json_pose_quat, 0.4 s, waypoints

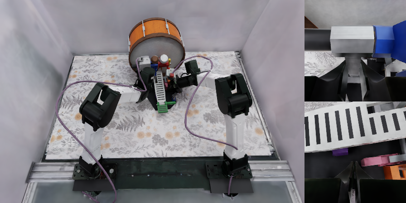R 439 -51 29, 8 86 -50, 100 -4 7, 0. L 510 86 88, 94 12 -31, 12 -99 -1, 19. Camera -126 23 853, 51 2 -86, 0 -100 -2
{"right": {"position": [0.439, -0.051, 0.029], "rotation": [0.323, -0.613, -0.611, -0.383], "gripper": 0.000}, "left": {"position": [0.510, 0.086, 0.088], "rotation": [0.040, -0.808, -0.046, -0.586], "gripper": 0.019}}

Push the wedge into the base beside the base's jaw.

{"right": {"position": [0.451, -0.050, 0.033], "rotation": [0.317, -0.614, -0.609, -0.390]}, "left": {"position": [0.514, 0.089, 0.090], "rotation": [0.045, -0.803, -0.051, -0.592], "gripper": 0.000}}
